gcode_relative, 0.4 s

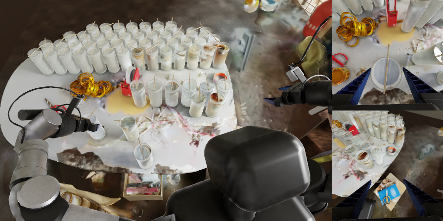R 340 -429 251, 69 18 -70, 26 -97 0, 96. L 538 371 141, 47 -36 -81, -61 -79 0, 95. Camera 27 164 921, 49 -16 -85, -33 -94 -1

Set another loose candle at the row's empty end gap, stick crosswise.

T1 G91 G1 X0.0 Y0.0 Z0.0 A0.0 B0.0 C0.0 S96.1
T2 G91 G1 X0.0 Y0.4 Z0.8 A0.1 B0.3 C-0.1 S55.7
